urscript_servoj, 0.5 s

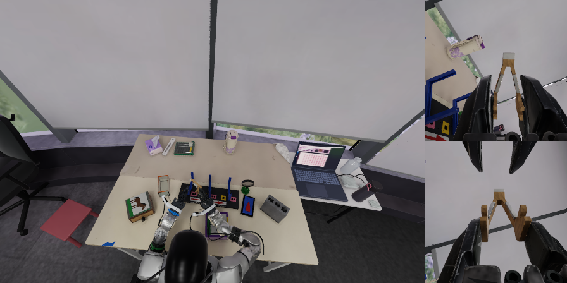R joints -47 -46 63 -21 -37 28 -26, 334 16 220, 69 62 38, -28 -26 92, 38. L joints -12 12 -3 -40 -93 14 29, 325 77 229, 92 -34 17, -26 -26 93, 29. Camera -56 -62 1019, 67 3 -74, 8 -100 3
servoj([-0.8227, -0.7979, 1.1072, -0.3743, -0.6390, 0.4973, -0.4603]) # right
rq_move(136) # right
servoj([-0.2064, 0.2128, -0.0443, -0.6994, -1.6165, 0.2517, 0.5094]) # left
rq_move(164) # left

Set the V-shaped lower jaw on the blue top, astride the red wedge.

servoj([-0.5370, -0.8425, 0.9227, -0.4008, -0.3426, 0.3818, -0.6846]) # right
rq_move(255) # right
servoj([-0.1685, 0.2214, -0.0341, -0.7447, -1.6296, 0.2577, 0.4984]) # left
rq_move(163) # left
